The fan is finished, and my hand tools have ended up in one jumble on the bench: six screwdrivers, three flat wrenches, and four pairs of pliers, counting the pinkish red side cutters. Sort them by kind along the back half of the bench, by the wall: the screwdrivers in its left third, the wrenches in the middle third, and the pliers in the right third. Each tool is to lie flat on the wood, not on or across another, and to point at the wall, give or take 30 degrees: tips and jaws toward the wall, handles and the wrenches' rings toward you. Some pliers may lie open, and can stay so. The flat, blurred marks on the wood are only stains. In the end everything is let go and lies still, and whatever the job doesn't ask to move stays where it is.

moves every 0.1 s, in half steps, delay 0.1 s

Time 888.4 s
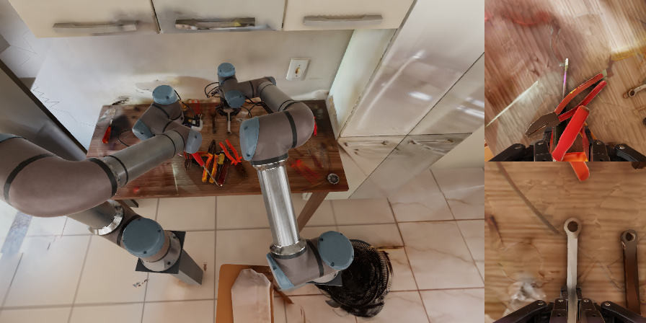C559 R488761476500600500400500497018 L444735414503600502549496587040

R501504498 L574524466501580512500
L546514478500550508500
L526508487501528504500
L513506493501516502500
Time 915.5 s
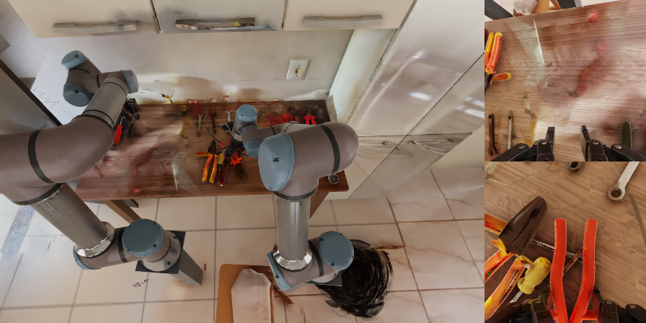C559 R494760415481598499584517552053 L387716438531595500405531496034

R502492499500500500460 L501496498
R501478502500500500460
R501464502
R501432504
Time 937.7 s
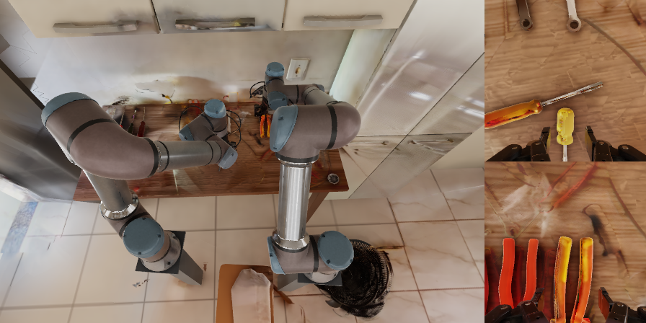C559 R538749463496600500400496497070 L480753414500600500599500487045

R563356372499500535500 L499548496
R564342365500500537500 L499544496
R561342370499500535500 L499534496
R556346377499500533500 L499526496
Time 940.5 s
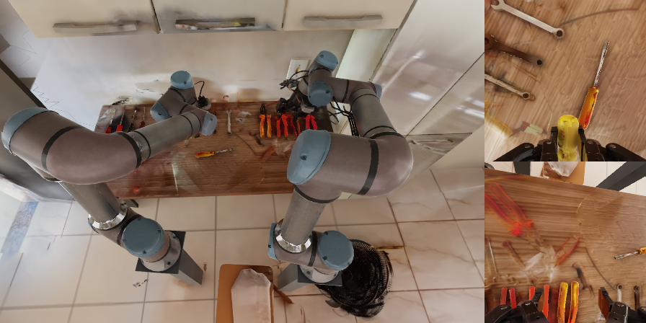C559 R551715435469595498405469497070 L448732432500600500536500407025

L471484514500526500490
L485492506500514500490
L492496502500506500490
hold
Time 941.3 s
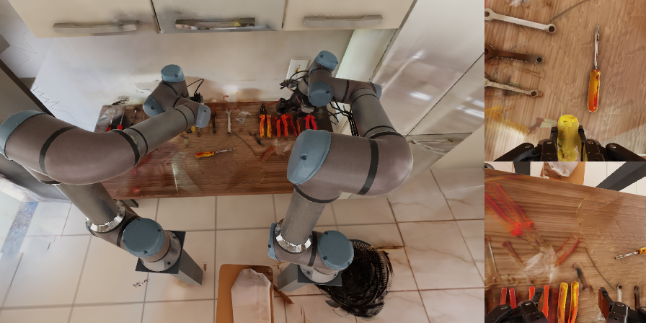C559 R551715435469595498405469497070 L444730434500600500524500403025

hold
hold
hold
hold
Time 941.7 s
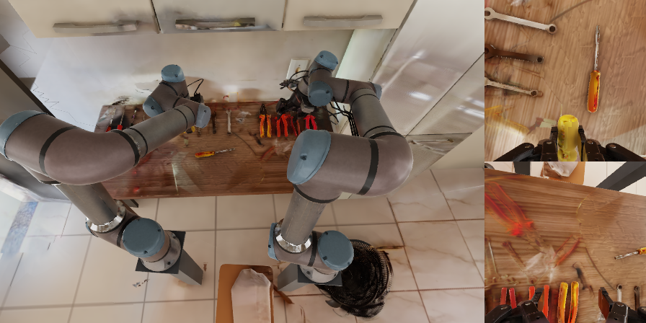C559 R551715435469595498405469497070 L444730434500600500525500403025

hold
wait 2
L493502504500508500490
L486504508500514500490
L453514527500544500490
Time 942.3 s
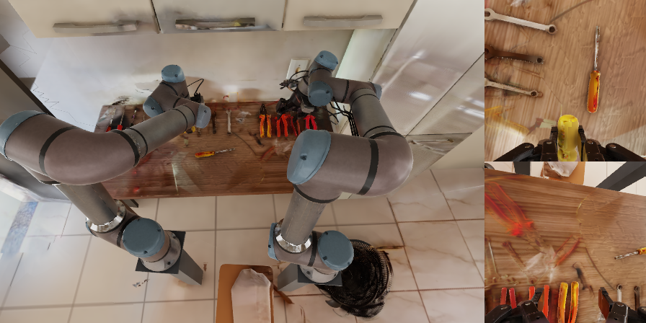C559 R551715435469595498405469497070 L444730434500600500524500403025

L423522543500572500490
L390532562500604500490
L367538577500626500490
L351542585500642500490
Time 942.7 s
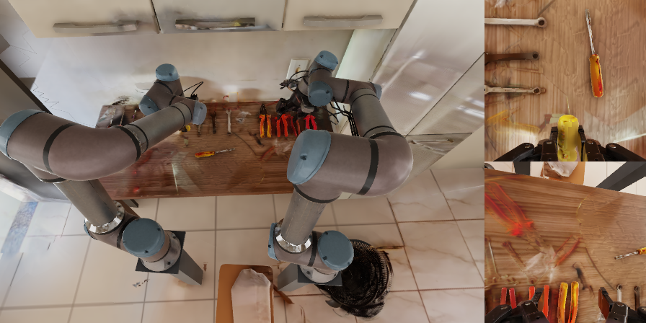C559 R551715435469595498405469497070 L434733440500600500491500400025

L342544590500650500490
L336546591500656500490
L329548595500660500490
L325550596500664500490
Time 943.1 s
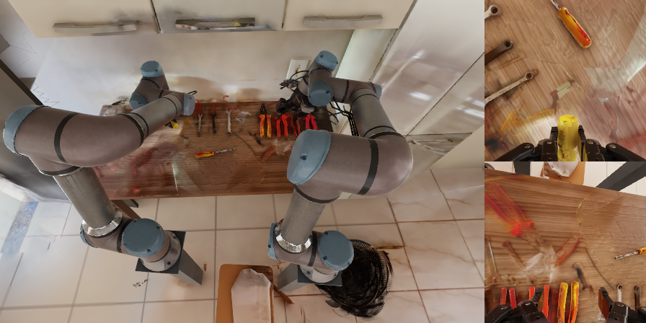C559 R551715435469595498405469497070 L420737448500600500445500417025

L321554599500668500490
L339570588500652500490
L355584578500634500490
L389600558500602500490
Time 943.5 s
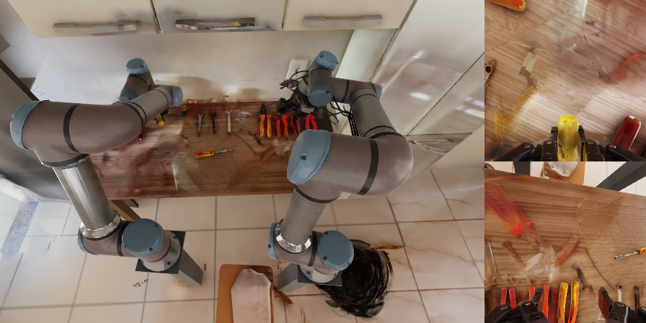C559 R551715435469595498405469497070 L400743459500600500406500467025

L423612539501570502490
L454600522501540502490
L476584511500520500490
L487560506500508500490
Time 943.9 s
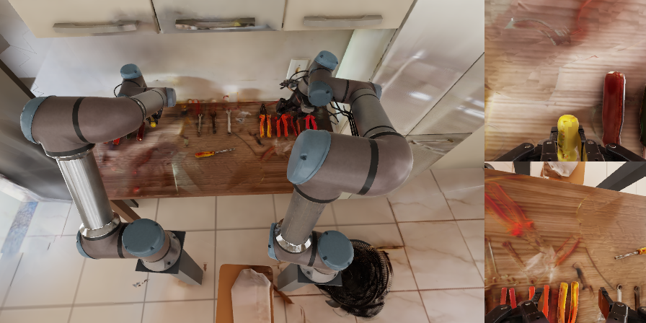C559 R551715435469595498405469497070 L392754464500600500400500494025

L494540500
L496526499498502501514
L498516499498500501514
L498510499498500501514
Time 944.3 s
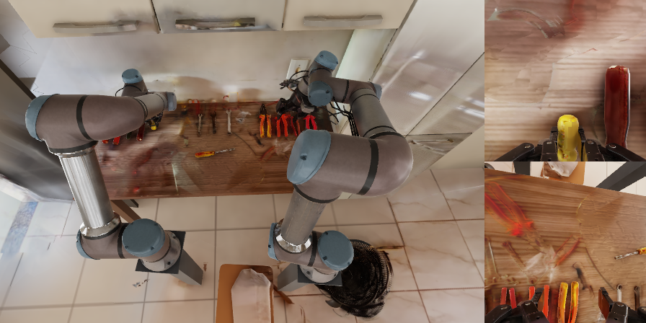C559 R551715435469595498405469497070 L391760464500600500400500497025

L498508499500500500514
L498506501500500500513
L498504501
hold
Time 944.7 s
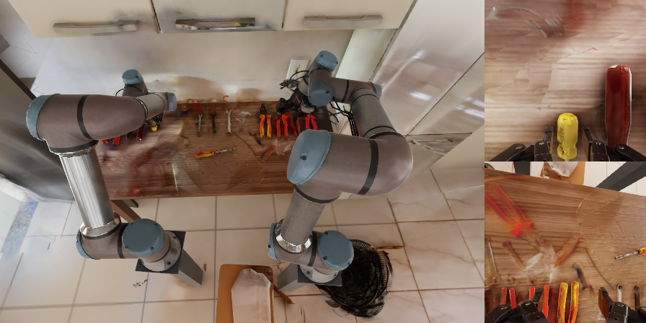C559 R551715435469595498405469497070 L391760464500600500400500497039

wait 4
L502492499
L502484499
L505454497500502500500
L509422496500504500500
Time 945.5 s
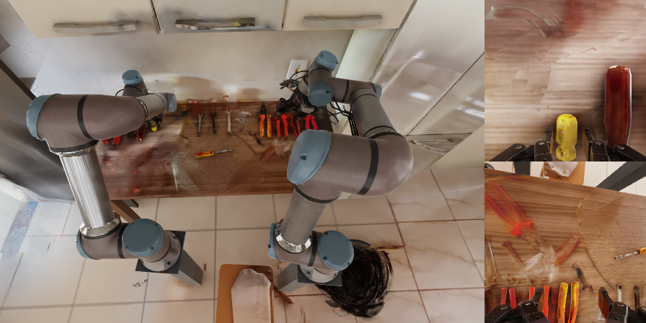C559 R551715435469595498405469497070 L391760464500600500400500497039

L542402479500522500500
L572394460500540500500
L615402432500566500500
L648416411500586500500
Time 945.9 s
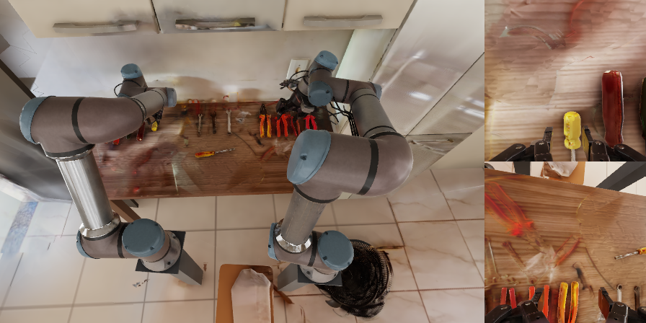C559 R551715435469595498405469497070 L395750462500600500400500504039

L673440394500600500500
L689460384500608500500
L695480378500614500500
L701494376502616499500
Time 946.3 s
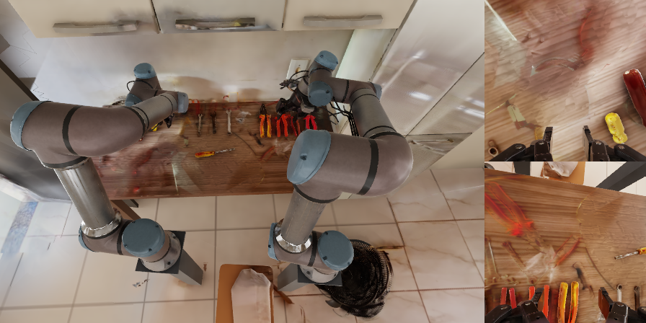C559 R551715435469595498405469497070 L417742448500600499412500547039

L702504374502618499500
L702508374502618499500
L694510380502612499500
L685510385500608500500
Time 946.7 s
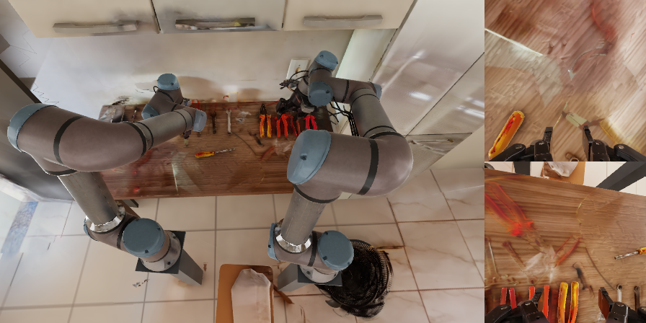C559 R551715435469595498405469497070 L442743434500600500445500583039

L646508410500586500500
L610506432500564500500
L569502457500540500500
L539500475500522500500
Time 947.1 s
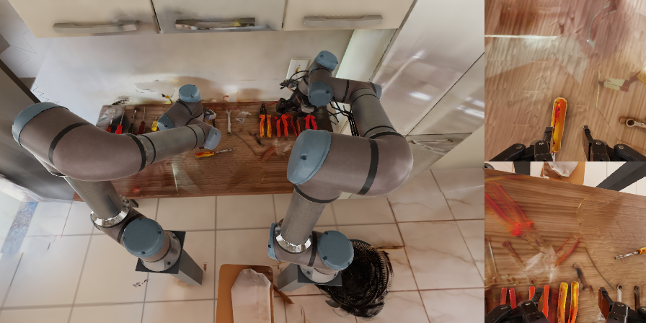C559 R551715435469595498405469497070 L457744424500600500474500596039

L521498486502512499500
L511498493
L505498497
L504498499
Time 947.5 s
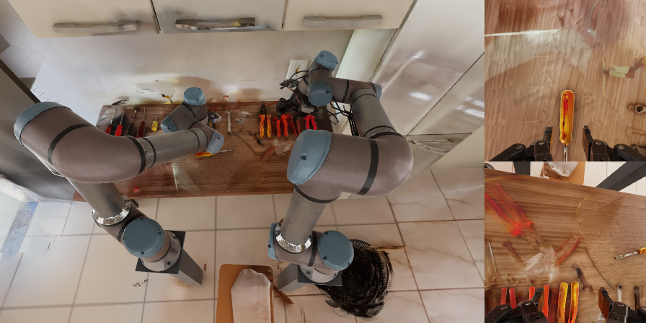C559 R551715435469595498405469497070 L461744421500600500481500598039

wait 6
L498506501
L498514501
L501542502
L500568500
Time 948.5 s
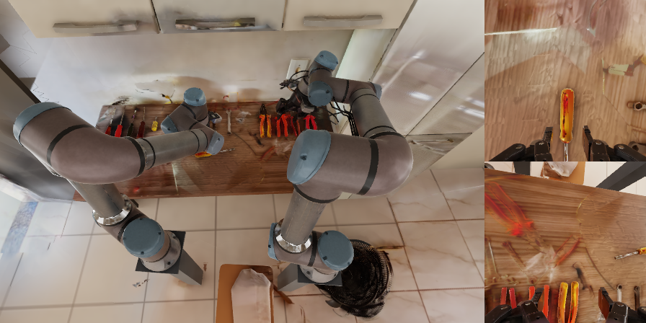C559 R551715435469595498405469497070 L461745421500600501481499598039

L500578500
L500580500
L500568500
L500558500
